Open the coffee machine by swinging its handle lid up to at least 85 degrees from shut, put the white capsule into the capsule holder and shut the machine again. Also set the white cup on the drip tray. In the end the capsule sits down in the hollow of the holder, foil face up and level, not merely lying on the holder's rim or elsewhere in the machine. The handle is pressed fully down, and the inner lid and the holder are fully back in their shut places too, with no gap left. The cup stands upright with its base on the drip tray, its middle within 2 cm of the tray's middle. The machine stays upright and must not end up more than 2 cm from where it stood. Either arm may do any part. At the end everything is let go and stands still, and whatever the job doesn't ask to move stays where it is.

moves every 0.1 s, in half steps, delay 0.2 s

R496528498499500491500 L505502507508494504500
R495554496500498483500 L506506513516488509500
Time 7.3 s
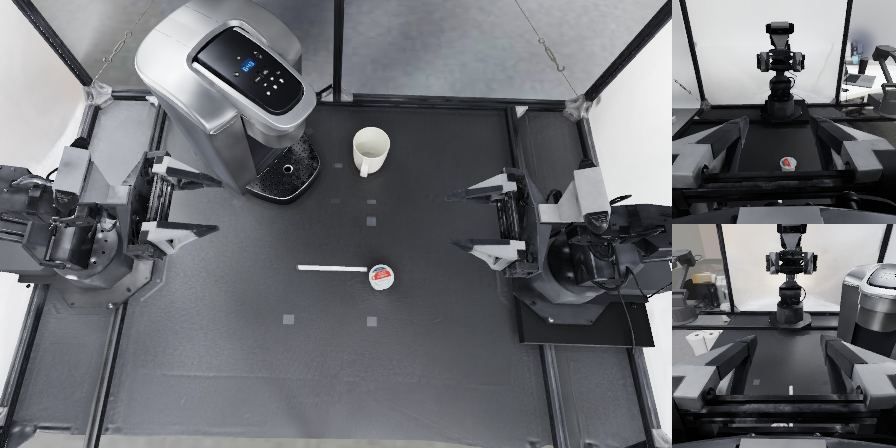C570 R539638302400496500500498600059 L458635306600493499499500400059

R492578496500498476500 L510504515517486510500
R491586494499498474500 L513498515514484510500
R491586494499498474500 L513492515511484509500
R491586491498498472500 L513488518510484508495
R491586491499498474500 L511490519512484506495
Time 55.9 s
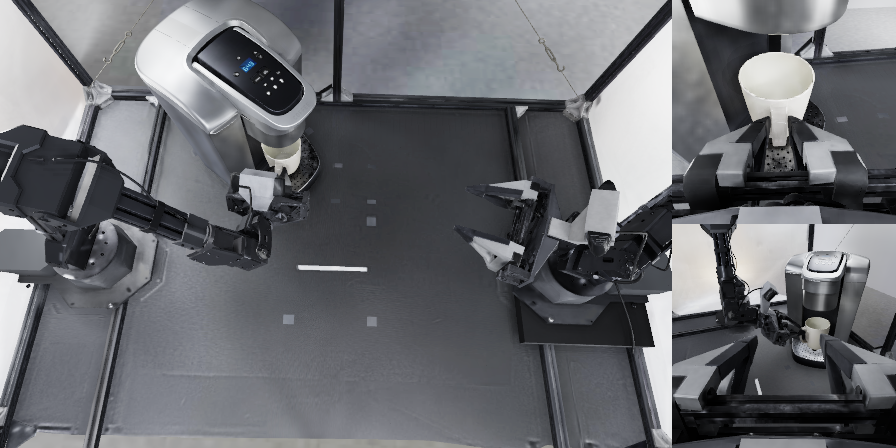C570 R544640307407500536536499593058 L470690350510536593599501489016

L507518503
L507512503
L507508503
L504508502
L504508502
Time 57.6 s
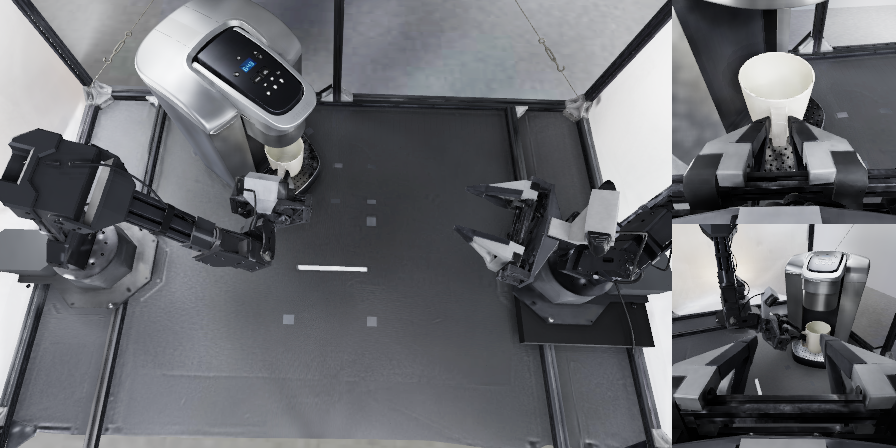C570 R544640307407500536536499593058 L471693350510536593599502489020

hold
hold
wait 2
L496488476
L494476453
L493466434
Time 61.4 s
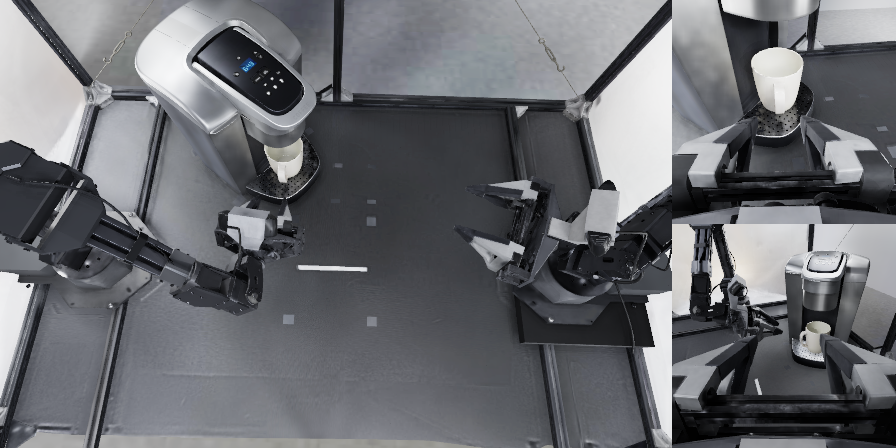C570 R544640307407500536536499593058 L468683331510535593599501489041

hold
hold
hold
hold
hold
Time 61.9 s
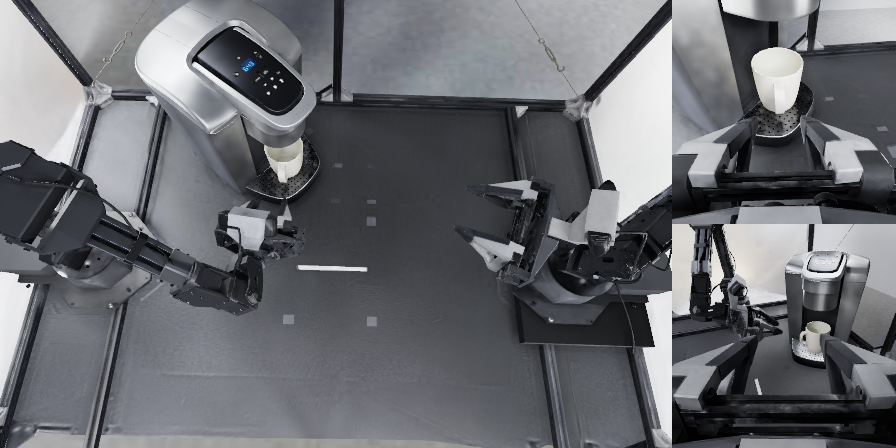C570 R544640307407500536536499593058 L468683331510535593599501489041

done
